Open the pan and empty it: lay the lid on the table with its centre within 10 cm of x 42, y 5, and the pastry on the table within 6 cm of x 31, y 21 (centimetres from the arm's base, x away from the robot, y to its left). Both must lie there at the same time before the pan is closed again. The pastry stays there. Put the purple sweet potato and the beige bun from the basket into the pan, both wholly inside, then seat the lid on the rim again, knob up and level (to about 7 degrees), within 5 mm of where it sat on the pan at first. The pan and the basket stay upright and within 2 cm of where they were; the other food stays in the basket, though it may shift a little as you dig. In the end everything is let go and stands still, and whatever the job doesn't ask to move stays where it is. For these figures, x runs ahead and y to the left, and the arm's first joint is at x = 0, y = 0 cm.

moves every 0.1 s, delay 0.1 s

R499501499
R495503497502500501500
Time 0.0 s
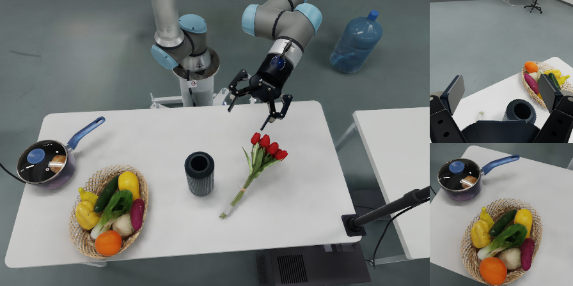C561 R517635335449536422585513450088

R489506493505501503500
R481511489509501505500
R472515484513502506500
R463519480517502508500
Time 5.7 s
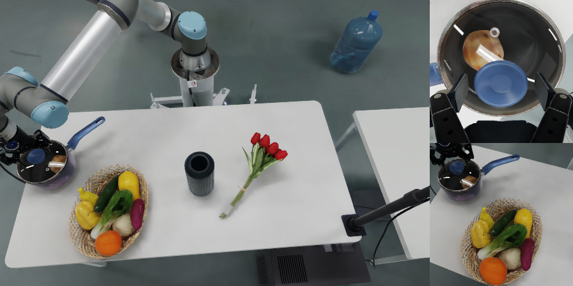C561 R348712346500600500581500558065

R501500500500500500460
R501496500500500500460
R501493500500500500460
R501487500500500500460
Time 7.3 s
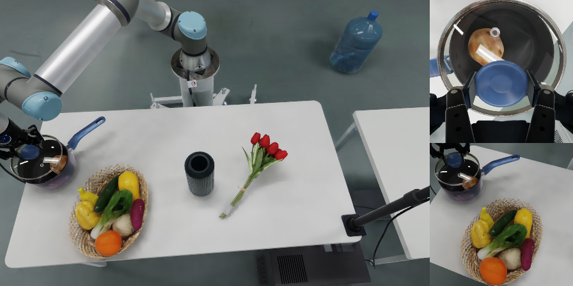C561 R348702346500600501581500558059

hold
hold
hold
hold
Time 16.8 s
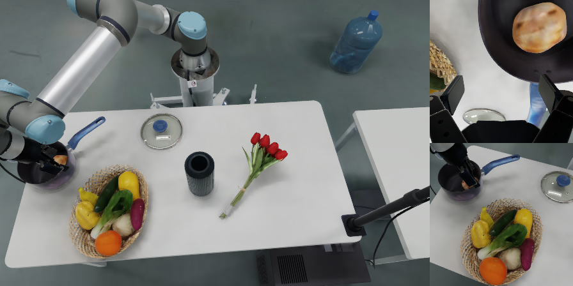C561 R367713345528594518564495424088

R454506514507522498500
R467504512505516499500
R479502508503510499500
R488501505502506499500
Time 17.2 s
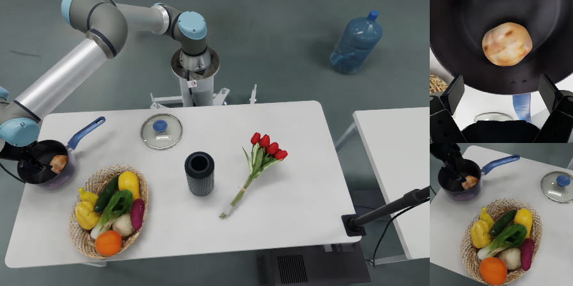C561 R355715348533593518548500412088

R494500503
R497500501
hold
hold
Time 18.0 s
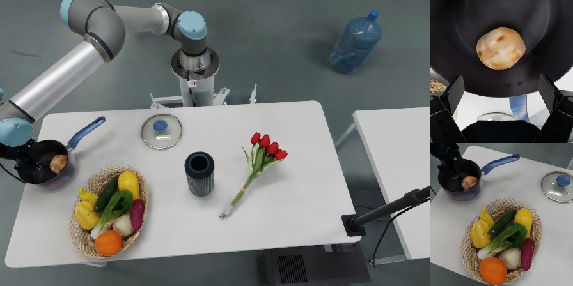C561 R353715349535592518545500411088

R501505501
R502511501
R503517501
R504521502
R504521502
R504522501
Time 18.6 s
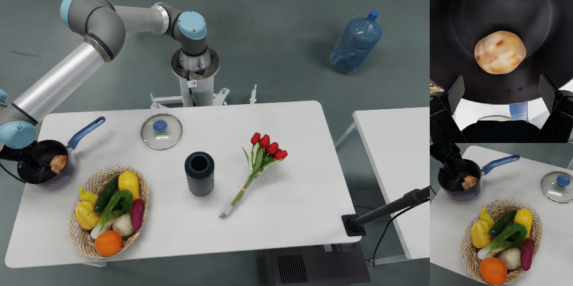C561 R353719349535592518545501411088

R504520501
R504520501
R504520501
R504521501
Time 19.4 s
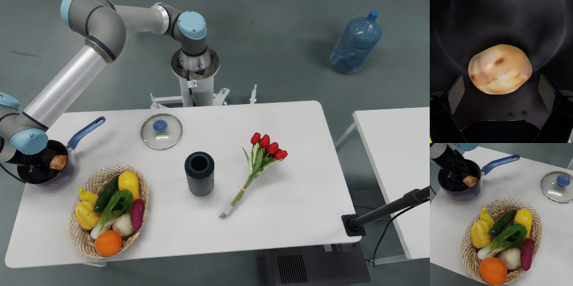C561 R355731350535592518545500411088

R503519501
R503518501
R503515501
R503513501
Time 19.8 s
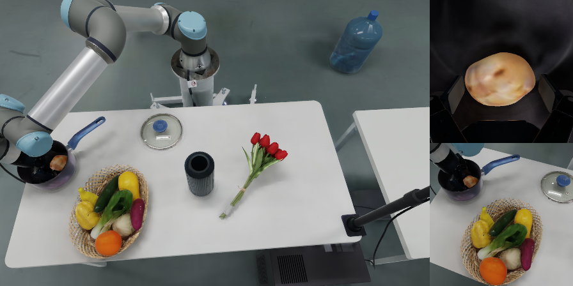C561 R355734350534592518545500411088

R502509501500500500460
R502506501500500500460
R502504500500500500460
R501502500
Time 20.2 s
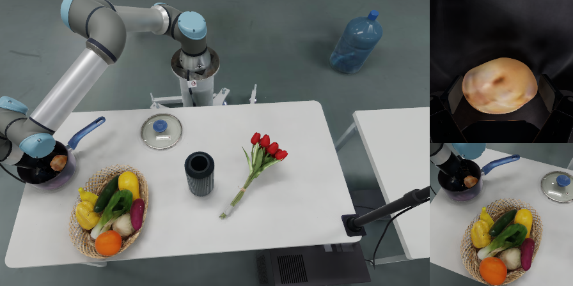C561 R355737350534592518545500410083

R501500500500499500460
R501500500500499500460
R501497500500499500460
R500494500500500500460
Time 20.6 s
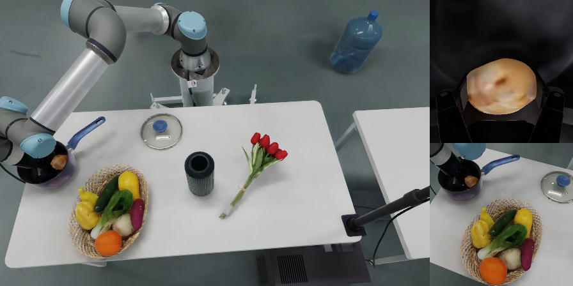C561 R356737350535592518545500411072

R499488499
R497482498
R496477497
R495474497
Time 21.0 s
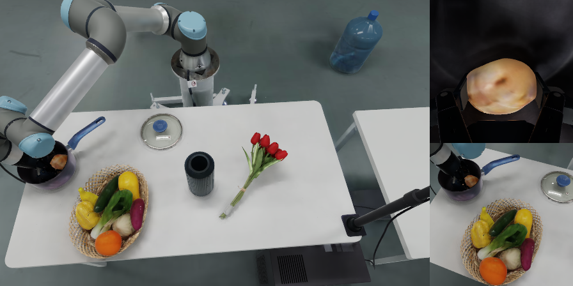C561 R356735350535592518545500411072

R495473498
R495473498
R495472498
R495475498
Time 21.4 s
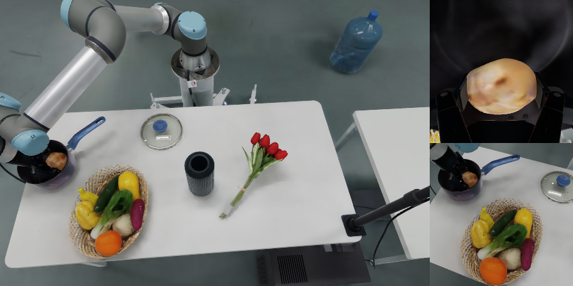C561 R355730350535592518545501410072

R495475498
R495475498
R495474498
R495474498
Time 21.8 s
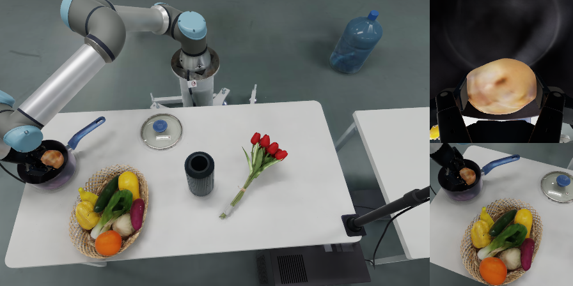C561 R354724349535592518544500410072

R495475498
R495476498
R495476498
R495478498
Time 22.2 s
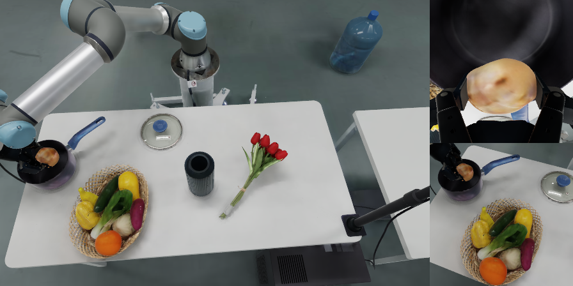C561 R352717348535592517544500410072

R496484499
R497489499
R498494500
R499497500
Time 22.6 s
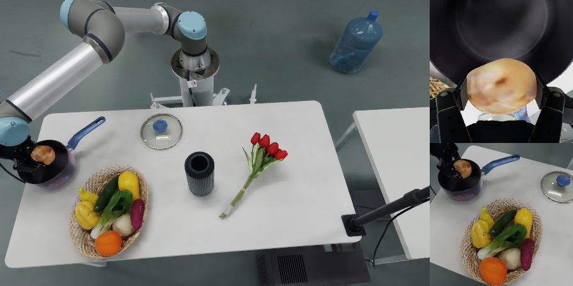C561 R352713348535592517544500410072

hold
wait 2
R503500499
R512498495500499500490
R526496488500498500490
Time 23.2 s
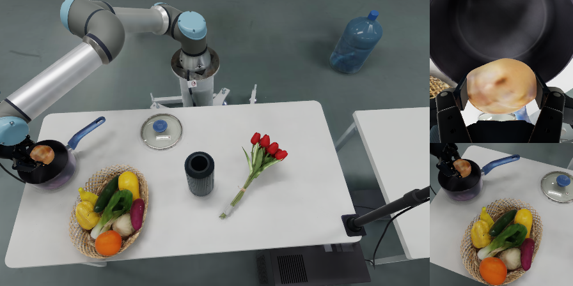C561 R351713348535592518545500411072

R544492481500497501490
R564488475499496501490
R583486472499495501490
R602485472499494501490
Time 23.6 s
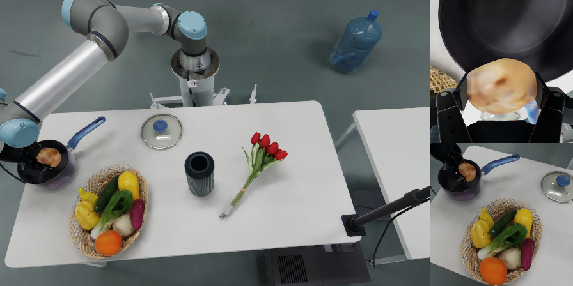C561 R363712343534592519547501412072

R619484475499493501490
R633485482499493501490
R606488489500494500490
R614490499500494500490
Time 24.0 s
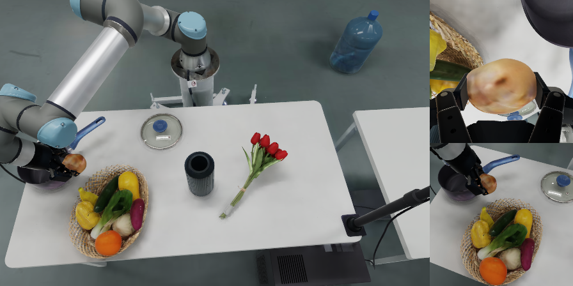C561 R387709338532593520551501414072

R622492509500493500490
R637494522499492500490
R611496521499494500490
R616498533499493500490
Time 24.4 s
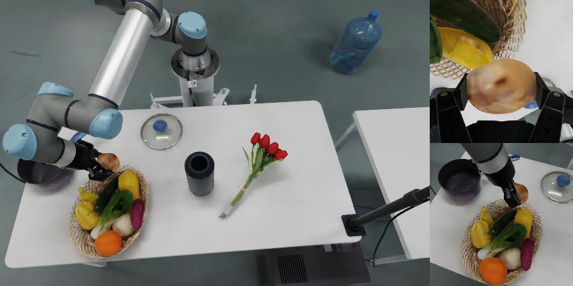C561 R420707340530593522557501418072

R618502545500493500490
R593502539500494500490
R599505552500494500490
R600509564500493500490
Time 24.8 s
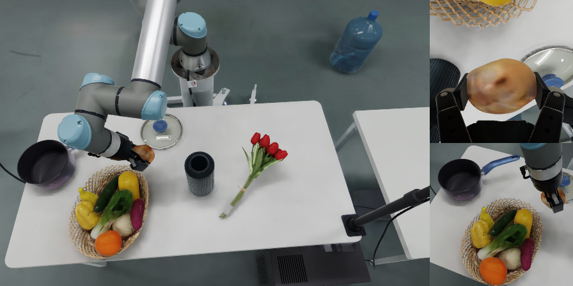C561 R442707347529593523561501421072

R604512578500493500490
R581511565500494500490
R576514572500494499490
R569516577500494499490
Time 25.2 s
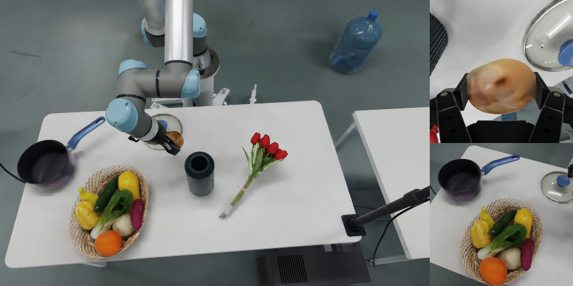C561 R465709363528593525565501424072

R566519583500493499490
R561521586500493499490
R552521583500494499490
R541520574500495499490
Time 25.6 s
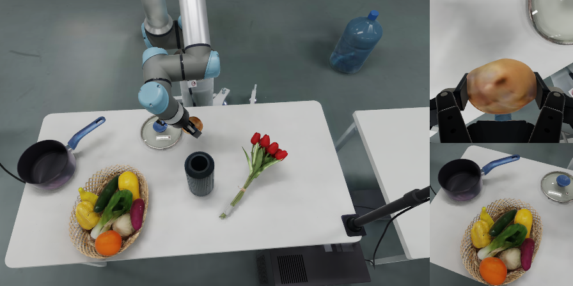C561 R483714384527593527570500428072

R531517561500496500490
R521513545500497500490
R513508530
R507505518
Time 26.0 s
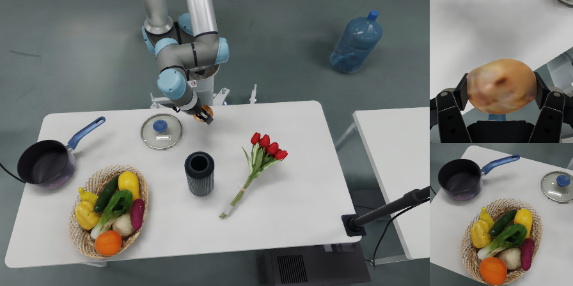C561 R490718398526592528572500431072

R504502510
R502501505
R501500503
hold
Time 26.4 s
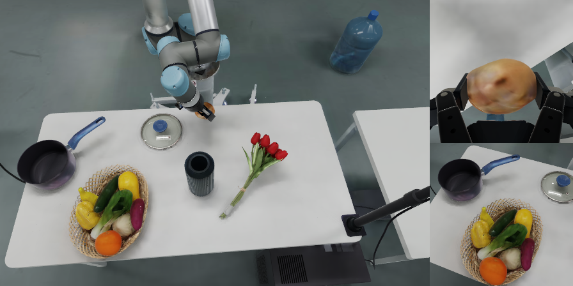C561 R491718400526592528573500431072

hold
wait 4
R500506499
R500512499
R500518499
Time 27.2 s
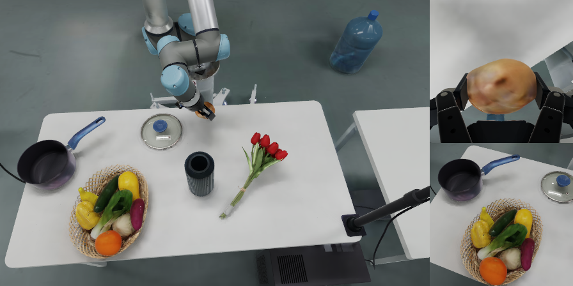C561 R491719400526593528572500431072

R500522500
R500524500
R500521500
R500522500
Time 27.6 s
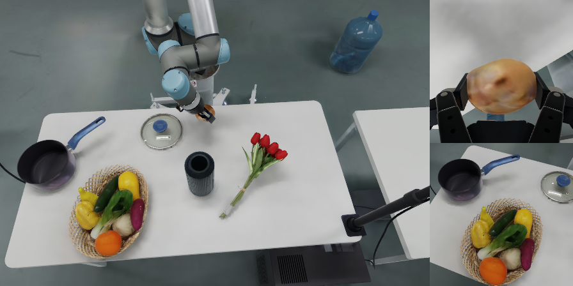C561 R491723400526593528572500431072

R500522500
R500523500
R500524500
R500525501
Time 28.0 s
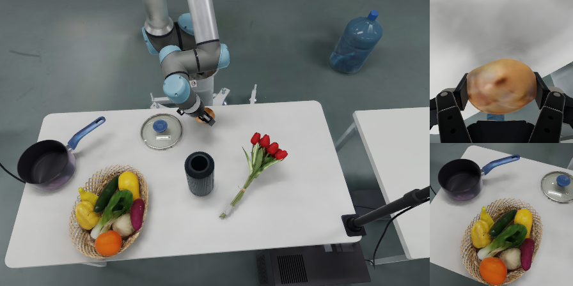C561 R491729400526593528572500431072

R499522501
R499519501
R499516500
R500513500
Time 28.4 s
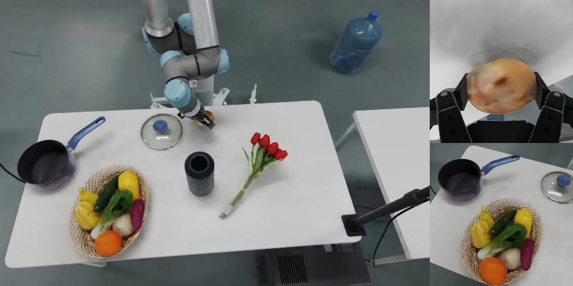C561 R491734400526593528572500431072

R500511500
R500507500501500500516
R500505500501500500516
R499502500501500500516
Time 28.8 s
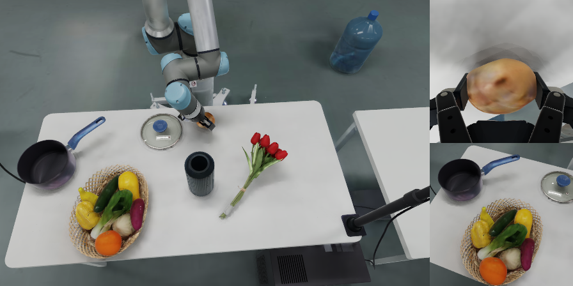C561 R491736400526592528572500431072

R499501500500500500516
R499494500500500500516
R500488499
R500482499
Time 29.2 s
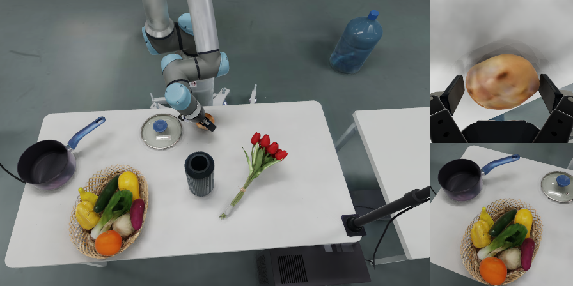C561 R491736401526592528572501431088

R500478499
R500476499
R500475499
R500475499
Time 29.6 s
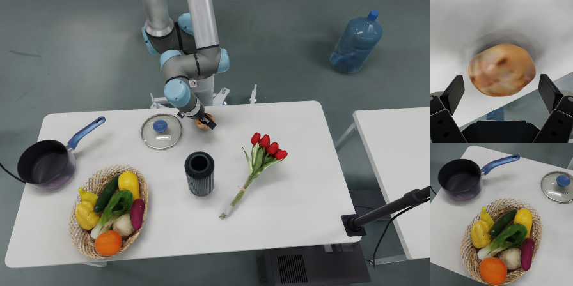C561 R491731401526592528572501431088

R500475499500500500465
R500475499500500500465
R500481499500500500465
R500487499
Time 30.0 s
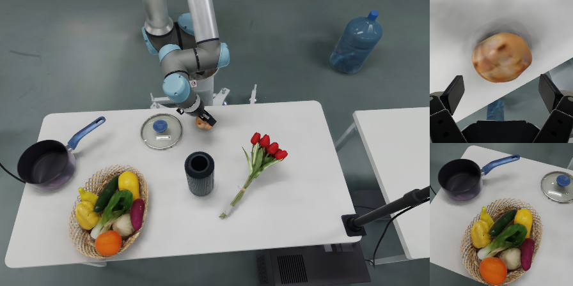C561 R491726401526592528572501431083

R500492499500500500474
R500496499500500500488
R500498499
hold
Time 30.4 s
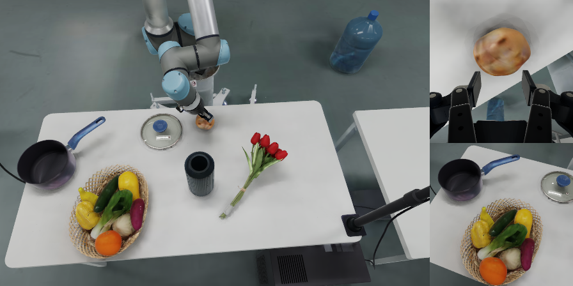C561 R491723401526592528572501431053

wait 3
R498498494499499500500
R493489476497496499500
R484475451494491498500
R472459425490486497500
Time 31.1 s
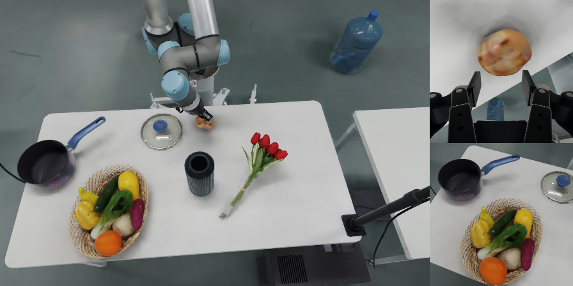C561 R490722398526593527573499432053

R458444404487481496500
R444433393486478496500
R453446416489482497500
R445443418489482498500
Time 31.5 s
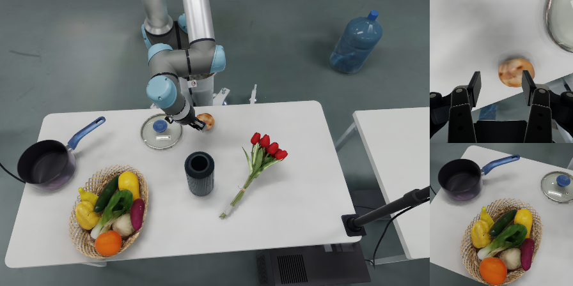C561 R480708374526594521583490445053

R442445426489482499500
R441447433490483499500
R449456447492486500500
R463470465494491500500
